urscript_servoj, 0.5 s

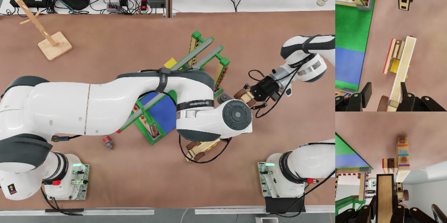R joints 8 -2 -8 -151 51 96 26, 252 -311 187, -51 76 -41, -83 -56 0, 32. L joints -67 24 -20 -90 19 114 -51, 122 -148 268, 15 -4 -99, -65 -76 -7, 51. Camera -87 15 1036, 35 1 -94, -1 -100 -1
servoj([0.1465, -0.0294, -0.1377, -2.6405, 0.8974, 1.6760, 0.4506]) # right
rq_move(163) # right
servoj([-1.1609, 0.4164, -0.3549, -1.5742, 0.3320, 1.9927, -0.8861]) # left
rq_move(106) # left

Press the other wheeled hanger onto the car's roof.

servoj([0.1544, 0.1525, -0.0987, -2.6807, 0.9983, 1.7997, 0.2777]) # right
rq_move(255) # right
servoj([-1.1138, 0.5512, -0.4065, -1.5774, 0.3104, 2.1264, -0.6237]) # left
rq_move(105) # left
